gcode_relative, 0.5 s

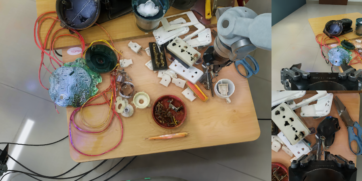R 466 -281 60, 0 0 -100, 1 -100 0, 19. L 300 347 249, 79 -18 -59, -25 -97 -4, 104. Camera 132 8 1073, 28 -4 -96, -14 -99 0

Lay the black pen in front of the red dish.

T1 G91 G1 X1.0 Y-0.1 Z-20.7 A0.1 B-0.2 C-0.1 S17.2
